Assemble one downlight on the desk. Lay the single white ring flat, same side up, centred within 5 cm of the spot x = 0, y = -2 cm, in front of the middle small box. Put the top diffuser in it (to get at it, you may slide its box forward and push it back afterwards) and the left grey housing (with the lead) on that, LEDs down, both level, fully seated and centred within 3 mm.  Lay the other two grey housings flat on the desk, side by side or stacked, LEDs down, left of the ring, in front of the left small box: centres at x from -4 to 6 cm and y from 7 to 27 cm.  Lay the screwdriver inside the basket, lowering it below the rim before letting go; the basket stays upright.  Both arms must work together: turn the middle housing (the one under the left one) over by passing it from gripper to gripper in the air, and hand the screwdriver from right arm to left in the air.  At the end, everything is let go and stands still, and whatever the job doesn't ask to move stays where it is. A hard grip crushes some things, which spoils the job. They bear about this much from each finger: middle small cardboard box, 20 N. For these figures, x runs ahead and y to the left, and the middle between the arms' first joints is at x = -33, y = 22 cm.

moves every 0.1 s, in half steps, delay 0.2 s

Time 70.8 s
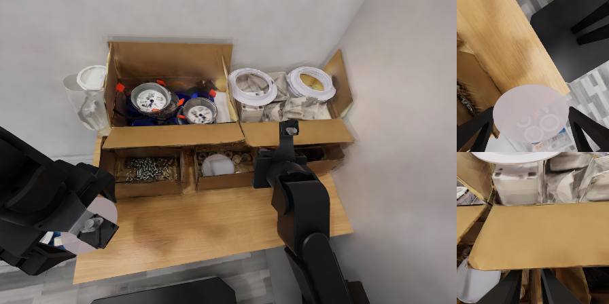C560 R534604313488557581599502514020e580614218 L460594266521597490461499408083e377527257

hold
R503484480508500499500
R506468461516500499500
R495444453522496500500
R486430463526494502500
R476418500524490504500
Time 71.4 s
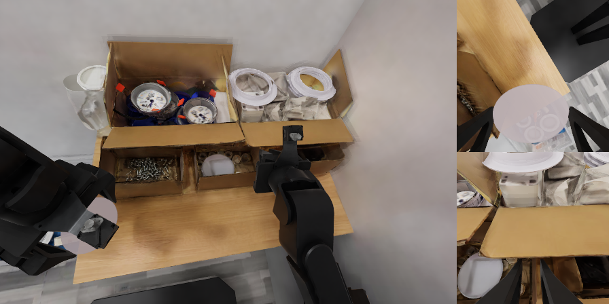C560 R534600309488551585599500514020e580614217 L460594266521597490461499408083e377527257

R471420528516486503500
R473432556508488501500
R483458568498492498500
R483488566488492498500
